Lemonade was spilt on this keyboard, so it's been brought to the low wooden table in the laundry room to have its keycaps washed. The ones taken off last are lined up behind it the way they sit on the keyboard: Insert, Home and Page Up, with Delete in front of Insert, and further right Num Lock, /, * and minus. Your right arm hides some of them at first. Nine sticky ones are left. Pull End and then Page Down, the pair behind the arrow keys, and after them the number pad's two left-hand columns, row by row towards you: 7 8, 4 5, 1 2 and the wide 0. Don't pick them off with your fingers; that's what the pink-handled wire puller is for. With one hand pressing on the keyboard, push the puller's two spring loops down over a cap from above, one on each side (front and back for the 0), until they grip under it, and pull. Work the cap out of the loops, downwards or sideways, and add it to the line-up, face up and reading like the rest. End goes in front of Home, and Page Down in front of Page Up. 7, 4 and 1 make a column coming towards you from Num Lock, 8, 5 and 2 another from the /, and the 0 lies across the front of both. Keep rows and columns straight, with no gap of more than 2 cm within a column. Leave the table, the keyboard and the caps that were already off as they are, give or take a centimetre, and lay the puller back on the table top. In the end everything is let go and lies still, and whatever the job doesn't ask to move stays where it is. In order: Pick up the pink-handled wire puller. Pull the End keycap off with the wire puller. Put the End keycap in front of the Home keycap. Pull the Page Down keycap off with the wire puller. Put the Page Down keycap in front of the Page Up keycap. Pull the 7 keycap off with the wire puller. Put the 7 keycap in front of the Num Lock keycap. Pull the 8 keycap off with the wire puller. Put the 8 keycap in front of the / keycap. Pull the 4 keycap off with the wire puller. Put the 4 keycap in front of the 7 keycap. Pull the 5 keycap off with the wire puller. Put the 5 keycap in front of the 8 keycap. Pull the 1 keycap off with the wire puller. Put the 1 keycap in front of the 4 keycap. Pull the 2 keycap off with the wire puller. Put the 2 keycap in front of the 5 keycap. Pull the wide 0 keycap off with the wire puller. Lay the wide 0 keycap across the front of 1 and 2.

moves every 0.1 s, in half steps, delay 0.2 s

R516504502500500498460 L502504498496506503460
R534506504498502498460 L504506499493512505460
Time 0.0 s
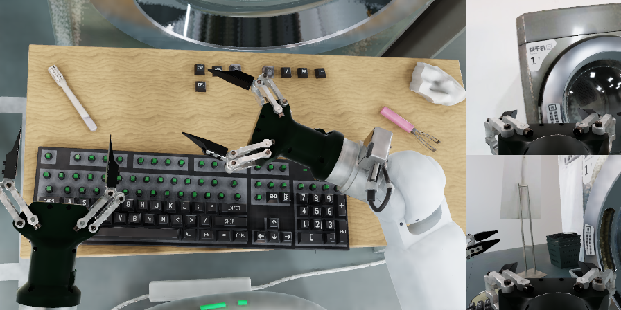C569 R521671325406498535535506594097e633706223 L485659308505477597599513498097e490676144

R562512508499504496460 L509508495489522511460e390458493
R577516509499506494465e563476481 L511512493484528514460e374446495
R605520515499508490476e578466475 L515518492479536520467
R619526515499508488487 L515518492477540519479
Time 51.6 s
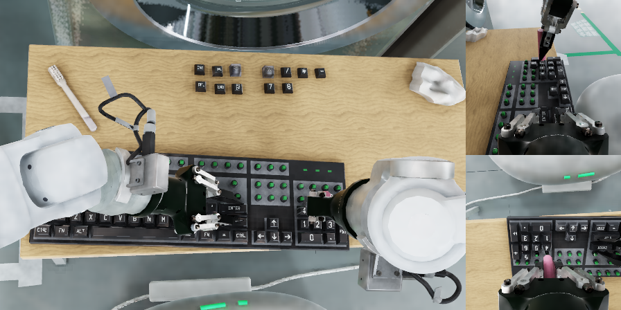C569 R568697296499597526400499499014e647575281 L547705294579561500500500400023e421613249

R498488504 L497508494
R497486506 L517486496
R497484506 L536464500
R493478505 L576462505500502500510
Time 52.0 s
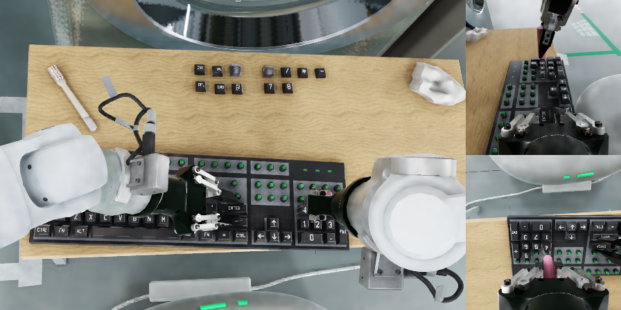C569 R568695296499597526400500499014e647575280 L547705294579561500501499400023e422613250

R491472505 L599472516502502498509
R489472505e507500495 L594490505502504500507
R488474503e504500497 L576498505
R490482499 L542500505
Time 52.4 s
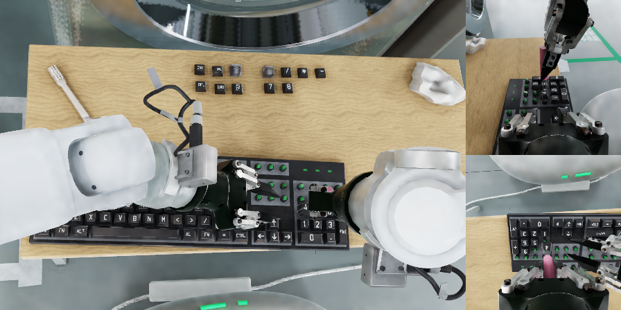C569 R567691296500597526400500499014e647573279 L562700295579562499500498400031e427611260

R496486500 L516500504
R500492500 L501500506
R500496500
hold
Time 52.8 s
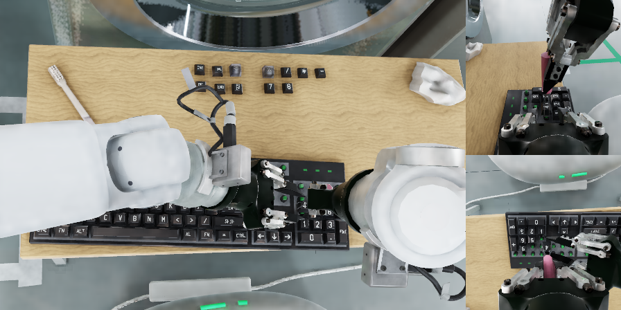C569 R566688296499597526400499499014e648573279 L569700295579562499500499400032e433611267

hold
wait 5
L500500500500500500476
L500500500500500500476
L500502500500500500484
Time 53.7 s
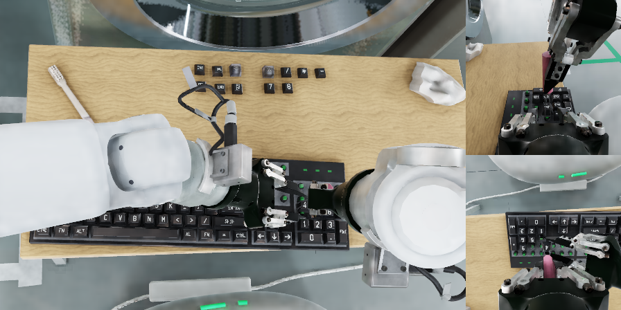C569 R566688296499597526400499499014e648573278 L569700295579562499500499400029e433611267

L500502500500500500493
R500494500 L500506500500500500493
R500488500 L500510500500500500493
R500480502 L496514500
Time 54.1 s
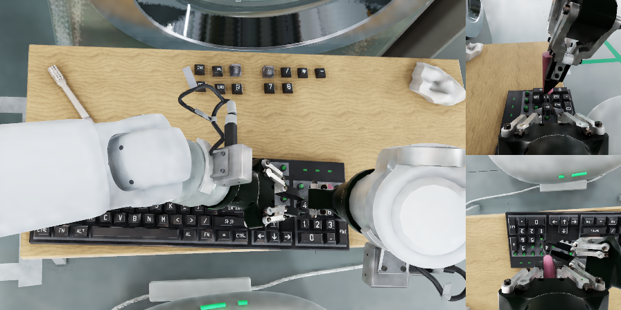C569 R566688296499597526400500499014e648573278 L569699295579562499500499400016e433611267

R496472503 L492520501
R501474506 L476524515
R510486503 L471508525498498500490
R520500502 L462500560500496500490
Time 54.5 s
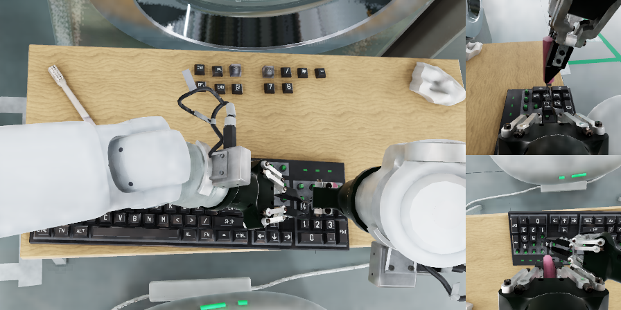C569 R566684296499597526400500499014e649572276 L569701295579562499499499400016e433612267

R524510501e520500482 L460498584500494500490
R526518499e518502486 L468498611502494500490
R524522499 L479500618502494500490
R518528498 L491506624
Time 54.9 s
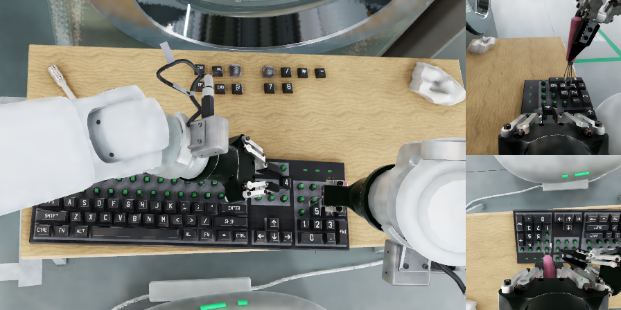C569 R570684296499596526400499499014e653572274 L562702307579561500501498400016e433612267

R514530498 L493514622500494500490
R510526497 L499530611
R504520497 L500542599502494502490
R502512498 L499546560
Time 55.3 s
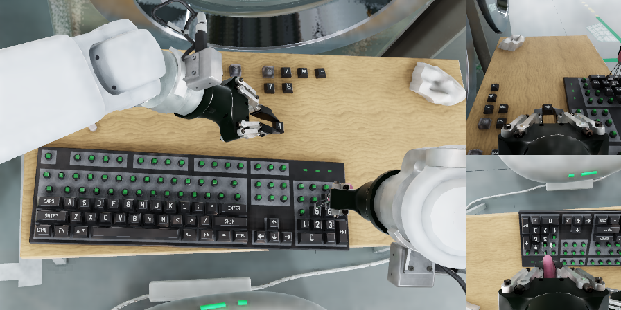C569 R573688297499596526400499499014e655574273 L561703329579561502504498400016e440613275

R500506498 L498538532
L499524510500500500514
L500510502500500500507
L498502500500500500505
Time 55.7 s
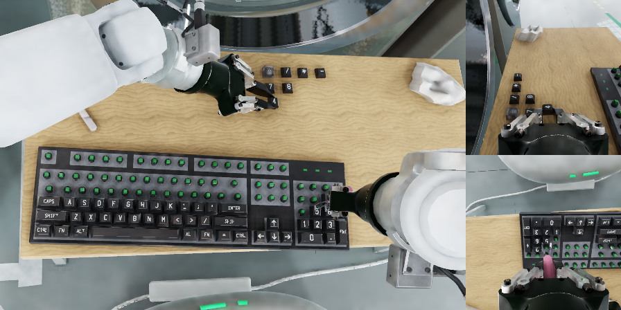C569 R574690296499597526400499499014e655575274 L562711340578562504506499400017e446618281

hold
hold
hold
hold
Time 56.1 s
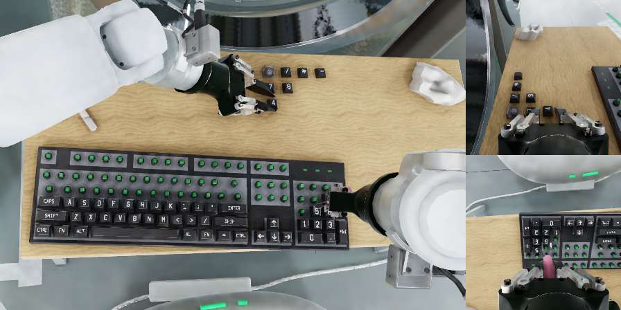C569 R573690296499597526400499499014e655575274 L562711341578562504506499400023e446618281

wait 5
L494488499
L490474501
L486456484
L486446466
L482452433500504498500
L477462411
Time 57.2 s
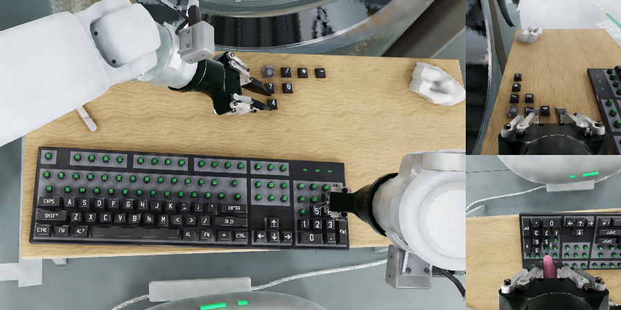C569 R573690296499597526400499499014e655575274 L559706338578562504506499400023e443616278

L469478393500504500500
L472484386500506500500
L472494382498506500500
L474502382
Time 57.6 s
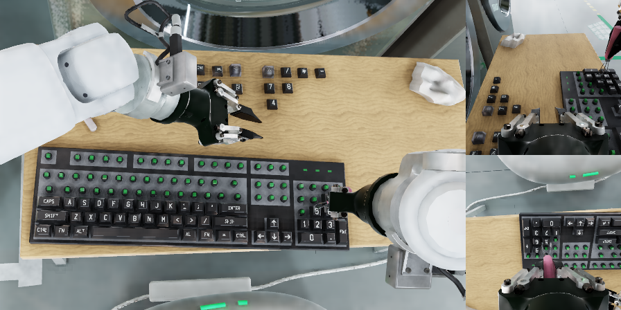C569 R573690296499597526400499499014e655575274 L552700322579562503504499400023e432611266

R502500500 L479514391500504500500
R502502498 L486522400
R502506498 L496524431500504498500
R502510498 L503524458
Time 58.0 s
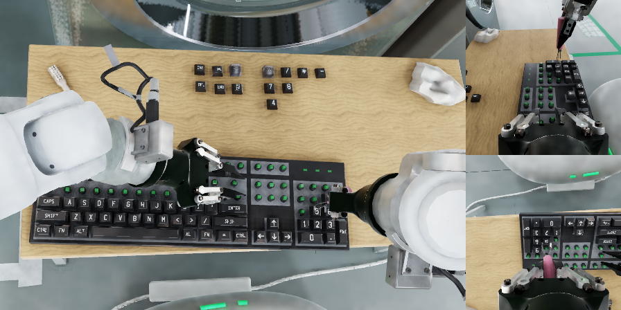C569 R574691296499597526400499499014e655575274 L546702300578562501502499400023e423612252

R502514498 L504514482
R500514498 L499508492
R500516498 L497508494
R500516498 L497508494
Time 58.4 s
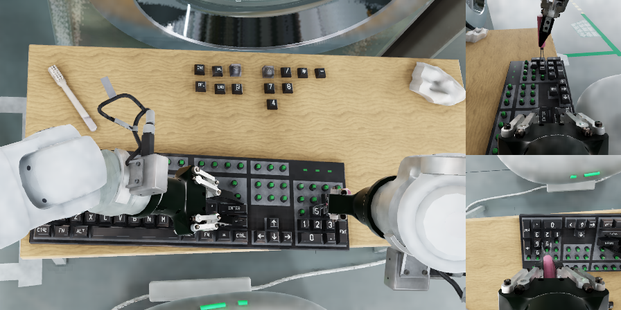C569 R574693296499597526400499499014e655576275 L547705294579561501501500400023e421613249

R500516500 L497508494
R500516500 L497508494
R500512502 L497508494
R500506504 L497508494
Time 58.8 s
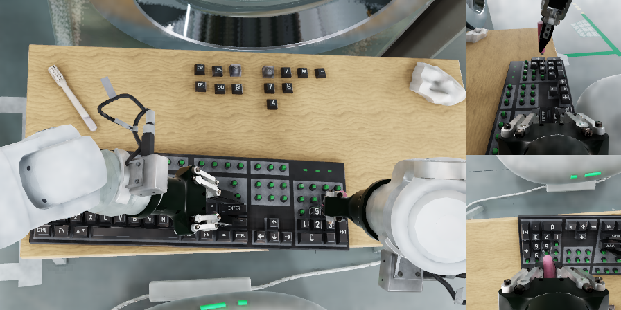C569 R574696296499596526400499499014e653576277 L547705294579561501501500400023e421613249

R499498506 L497508494
R500492504 L497508494
R500488504 L497508494
R498486504 L497508494
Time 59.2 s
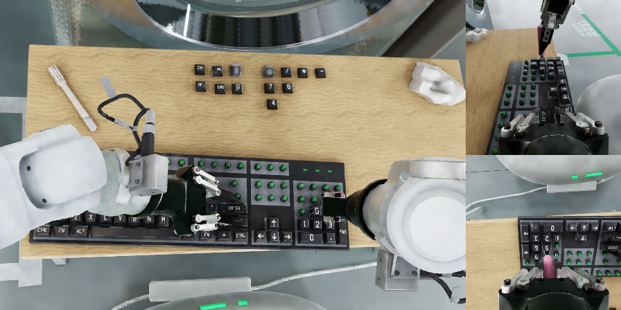C569 R573697296499597526400499499014e653577278 L547705293579561501501500400023e421613249

R497484506 L513490496
R497482508 L527472497
R493478505 L562466502500502502510
R491472505 L585468512502502500510
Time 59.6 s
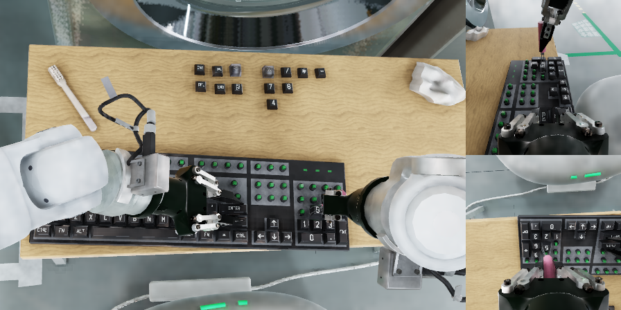C569 R573695296499597526400500499014e653576277 L548704293579562500501499400023e422613250

R490470503e505498495 L598480508500504500507
R488472503e502498496 L596492506
R490480499 L578498505
R496486500 L560500503
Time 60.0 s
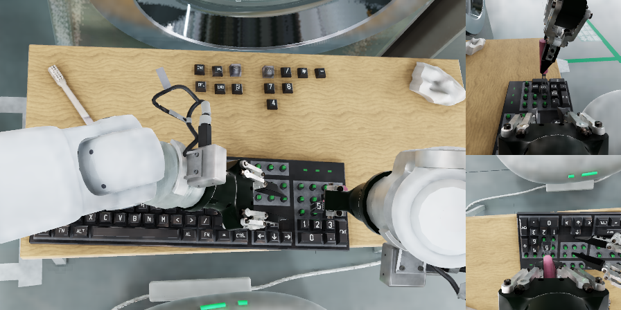C569 R572690296499597526400500499014e653575276 L564699295578562499501498400032e429611262

R500492500 L532500504
R500496500 L512498501
L501500504
hold
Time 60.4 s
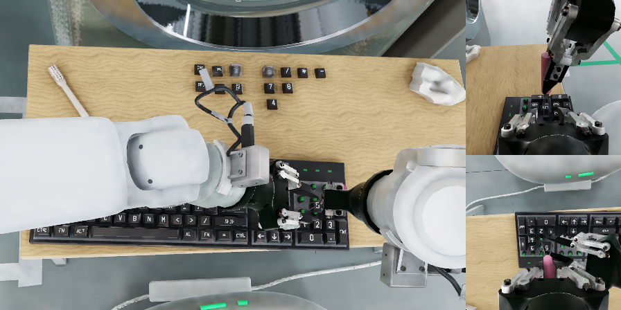C569 R571688296499597526400499499014e653574275 L574700295578562499500498400032e436612271

hold
hold
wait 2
L500500500502500500476
L500500500500500500476
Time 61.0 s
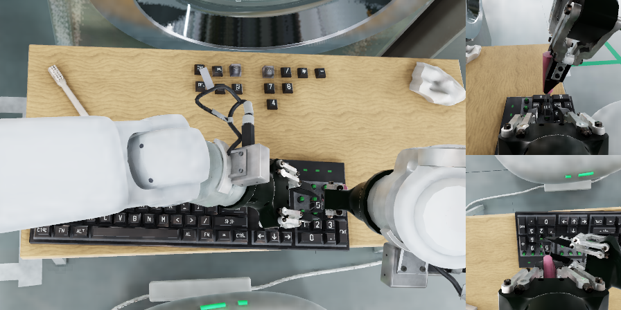C569 R571688296499597526400499499014e653574275 L574700295578562499500498400032e436612271

L500500498500500500484
L500502498500500498493
R500494502 L500506500500500498493
R500488502 L498508500500500500493
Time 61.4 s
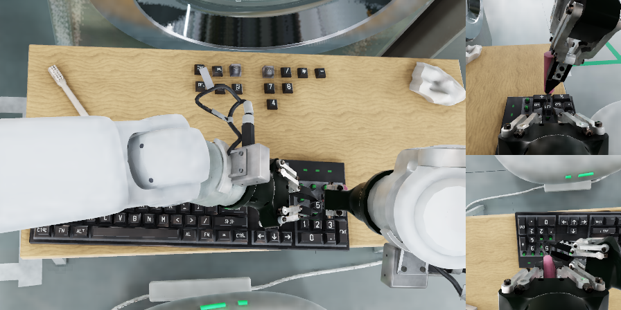C569 R571688296499597526400499499014e654574275 L574700296579562499500499400016e436612271

R500480502 L496514501
R498472504 L494520501
R494476501 L478520513
R497488496 L473504527
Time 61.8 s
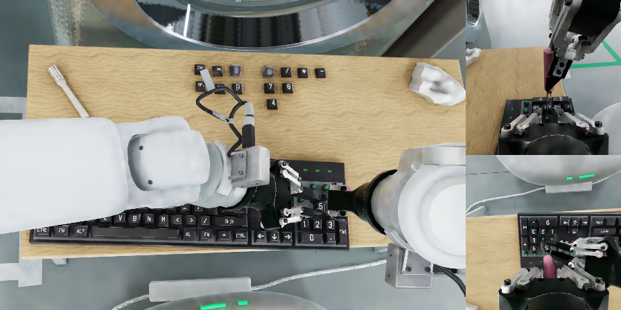C569 R571685296500597525400500499014e654574274 L575700295579561499500499400017e436613271

R496502487e489484495 L464500564500496500490
R492510483e482484502 L463498590502494500490
R492520483 L472498615502492500490
R492524483 L485498625502494500490
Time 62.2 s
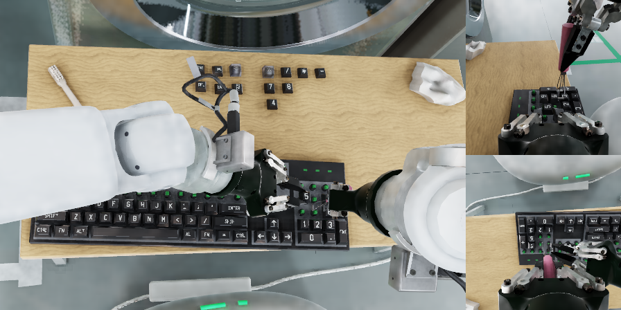C569 R570683294499596526400499499014e654572272 L570702302579562499500498400017e436613271

R494528487 L498506629
R495528489 L503514627502494500490
R497524492 L506530614502492500490
R499518494 L506540601502494500490
